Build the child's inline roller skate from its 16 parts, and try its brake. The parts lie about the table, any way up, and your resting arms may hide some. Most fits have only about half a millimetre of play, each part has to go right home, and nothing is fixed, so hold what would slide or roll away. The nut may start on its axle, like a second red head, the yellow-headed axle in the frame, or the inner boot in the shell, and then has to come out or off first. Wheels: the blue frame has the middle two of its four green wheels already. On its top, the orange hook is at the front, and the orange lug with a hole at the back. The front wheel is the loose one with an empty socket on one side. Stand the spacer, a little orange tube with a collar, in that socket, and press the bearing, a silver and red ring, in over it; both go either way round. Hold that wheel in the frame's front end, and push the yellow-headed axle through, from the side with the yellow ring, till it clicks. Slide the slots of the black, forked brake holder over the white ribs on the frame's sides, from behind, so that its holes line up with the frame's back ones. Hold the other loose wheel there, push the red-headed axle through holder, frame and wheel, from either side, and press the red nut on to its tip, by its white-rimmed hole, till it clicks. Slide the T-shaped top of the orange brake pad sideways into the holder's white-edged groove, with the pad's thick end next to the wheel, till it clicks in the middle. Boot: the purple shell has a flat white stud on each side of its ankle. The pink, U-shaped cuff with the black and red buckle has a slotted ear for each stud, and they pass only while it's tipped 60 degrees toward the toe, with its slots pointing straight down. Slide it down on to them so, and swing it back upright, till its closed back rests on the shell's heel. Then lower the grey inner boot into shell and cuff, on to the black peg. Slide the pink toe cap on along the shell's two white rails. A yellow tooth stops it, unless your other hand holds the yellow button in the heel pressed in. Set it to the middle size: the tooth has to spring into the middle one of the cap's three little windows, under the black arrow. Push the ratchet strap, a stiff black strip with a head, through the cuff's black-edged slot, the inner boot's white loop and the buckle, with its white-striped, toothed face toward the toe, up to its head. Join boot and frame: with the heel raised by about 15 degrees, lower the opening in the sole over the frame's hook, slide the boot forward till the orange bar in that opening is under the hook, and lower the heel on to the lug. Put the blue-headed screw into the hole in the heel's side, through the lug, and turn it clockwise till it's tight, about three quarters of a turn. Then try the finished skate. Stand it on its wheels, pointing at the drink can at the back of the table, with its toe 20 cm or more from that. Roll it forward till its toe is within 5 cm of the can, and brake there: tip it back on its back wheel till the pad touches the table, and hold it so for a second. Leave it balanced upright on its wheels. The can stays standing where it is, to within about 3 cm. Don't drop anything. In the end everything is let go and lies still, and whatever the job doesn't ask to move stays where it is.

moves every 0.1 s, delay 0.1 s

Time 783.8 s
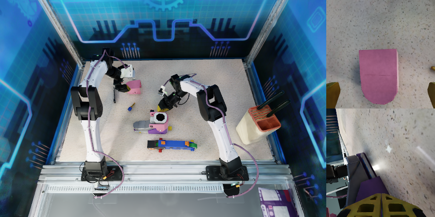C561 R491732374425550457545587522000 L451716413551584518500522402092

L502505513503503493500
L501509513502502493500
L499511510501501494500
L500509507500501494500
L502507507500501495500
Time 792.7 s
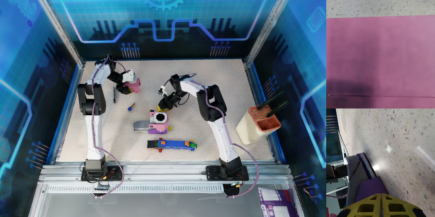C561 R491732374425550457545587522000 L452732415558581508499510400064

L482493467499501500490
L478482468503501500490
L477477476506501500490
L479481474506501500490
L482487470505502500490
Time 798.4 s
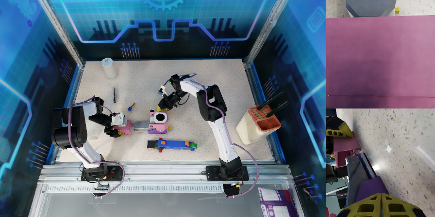C561 R491732374425550457544587522000 L445739349560580497497499400064

L504503509504499501490
L504503508504499501490
L504503508504499501490
L503503507504499501490
L502503507504499501490
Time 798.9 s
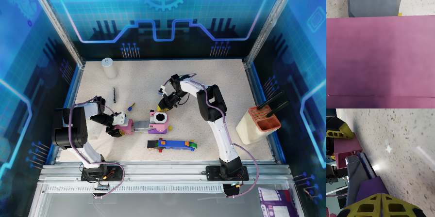C561 R491732374425550457544587522000 L447739350560580498498499400064

L500503507504499501490
L500503507504500501490
L500503507504500501490
L499503507504500501490
L499503507503500501490
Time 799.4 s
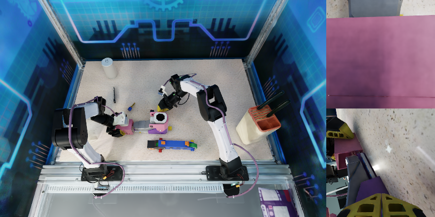C561 R491732374425550457544587522000 L447740350560580499498500400064

L499502506503500501490
L499502505
L499502502
L498502500
L498502500
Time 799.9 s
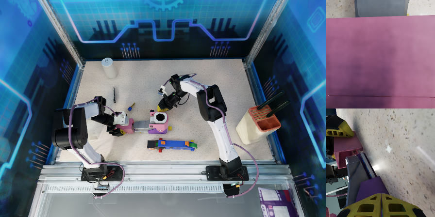C561 R491732374425550457544587522000 L447740352560580502498503400064

L499502500
L499502500
L499502500
L499502500
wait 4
L500501500
L501502500
L502502500
L502502500500501501490
L503502500
L503503500
L503503499
L503502499
L504503498
L506503498
L507503498
L508502498
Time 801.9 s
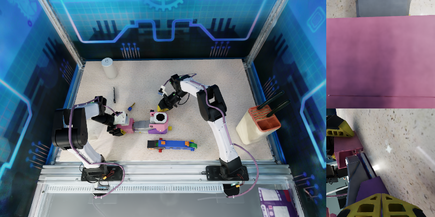C561 R491732374425550457544587522000 L448740352559580502498503400064

L508502497
L508502497
L508502496
L508502496
L508502495
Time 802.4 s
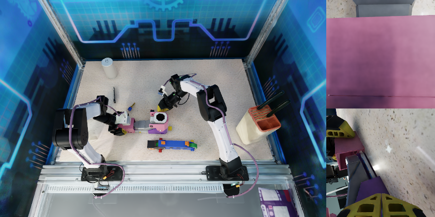C561 R491732374425550457544587522000 L449740353559581502498504400064

L508502495
L507502494
L506502494
L505502494
L505502493
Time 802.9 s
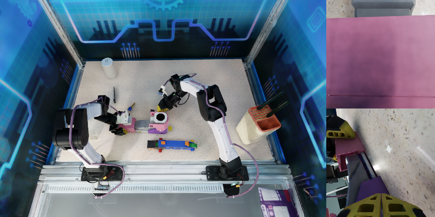C561 R491732374425550457544587522000 L450740353558581502498504400064

L505502493
L505502493
L505502493
L505502493
L505502493
L505502493
L505502493
L505502493
L505502493
L506502493499502499490
L506502493499503498490
L507503493498503498490
L507503493498503497490
L508503493498503497490
L509503494498503497490
L510503493498503497490
L511503493498503497490
L511503493498503497490
